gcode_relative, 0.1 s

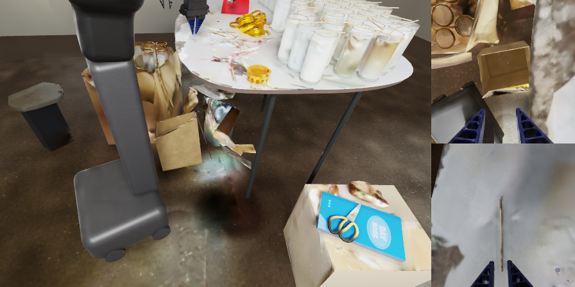R 329 129 39, 1 28 -96, 100 -3 0, 14. L 310 415 77, 6 12 -99, 90 -43 0, 30. Camera -124 -853 387, 38 62 -69, 87 -48 5

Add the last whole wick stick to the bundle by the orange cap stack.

T1 G91 G1 X0.9 Y3.8 Z-4.6 A0.0 B-0.1 C-0.5 S14.8
T2 G91 G1 X0.0 Y0.0 Z0.0 A0.0 B0.0 C0.0 S29.7
